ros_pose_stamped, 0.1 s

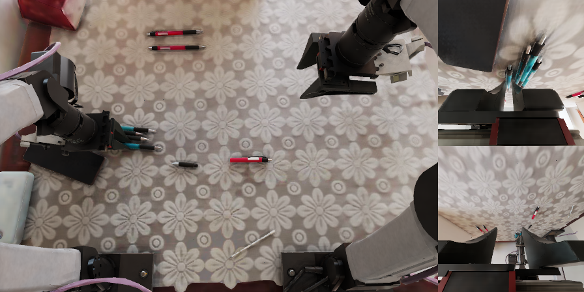R 350 -171 136, -2 12 -99, -100 0 2, 60. L 263 209 12, -1 -14 -99, 100 -1 -1, 14. Camera 85 -1 609, 28 -1 -96, -1 -100 0
right_pose: {position: {x: 0.3498, y: -0.1709, z: 0.1358}, orientation: {x: -0.706, y: 0.706, z: 0.049, w: 0.033}}
right_gripper: {position: 0.0602}
left_pose: {position: {x: 0.2627, y: 0.2088, z: 0.0120}, orientation: {x: 0.711, y: 0.700, z: -0.051, w: 0.045}}
left_gripper: {position: 0.0136}

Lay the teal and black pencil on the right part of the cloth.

right_pose: {position: {x: 0.3496, y: -0.1710, z: 0.1358}, orientation: {x: -0.706, y: 0.706, z: 0.049, w: 0.032}}
right_gripper: {position: 0.0604}
left_pose: {position: {x: 0.2584, y: 0.2086, z: 0.0110}, orientation: {x: 0.713, y: 0.698, z: -0.055, w: 0.040}}
left_gripper: {position: 0.0000}
